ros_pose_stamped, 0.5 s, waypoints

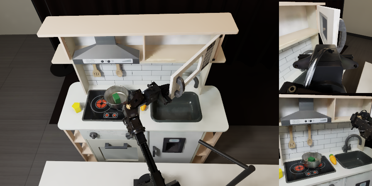R 229 -75 302, 55 -82 -13, -83 -55 -1, 0. Camera -199 8 831, 62 2 -79, -1 -100 -4
pose: {position: {x: 0.2287, y: -0.0749, z: 0.3023}, orientation: {x: 0.661, y: -0.359, z: 0.583, w: 0.308}}
gripper: {position: 0.0000}

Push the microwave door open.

pose: {position: {x: 0.1770, y: -0.1420, z: 0.2999}, orientation: {x: 0.673, y: -0.345, z: 0.581, w: 0.300}}
